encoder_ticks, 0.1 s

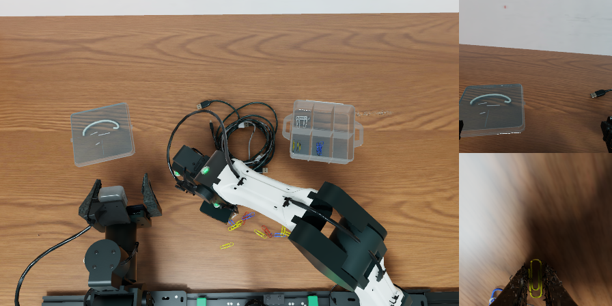R joints 56 122 86 -54 0 -10, 227 71 13, 0 -1 -100, 90 -43 0, 7. L joints 1 1 1 -8 -5 -3, 240 270 166, 99 11 -13, 12 -99 2, 86. Camera 41 30 897, 34 3 -94, 1 -100 -3
2687,3439,3031,1432,2044,1938,7,2054,2059,2058,1960,1997,2017,86

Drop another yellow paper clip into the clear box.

2687,3419,3057,1410,2044,1940,0,2054,2059,2058,1960,1997,2017,86
